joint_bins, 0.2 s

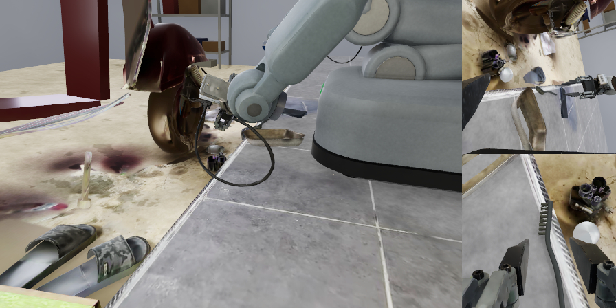R joints -51 28 -32 96 20 -12 -30, 272 -185 256, 9 53 -84, 96 -26 -6, 40. L joints 90 -31 -10 -79 -84 14 56, 287 257 363, 48 -83 -29, -18 -41 89, 101. Camera 1 1078 578, 28 -88 -39, -95 -31 1

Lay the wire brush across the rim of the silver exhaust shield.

131 127 127 127 122 129 125 103 128 128 128 128 128 128 128 255
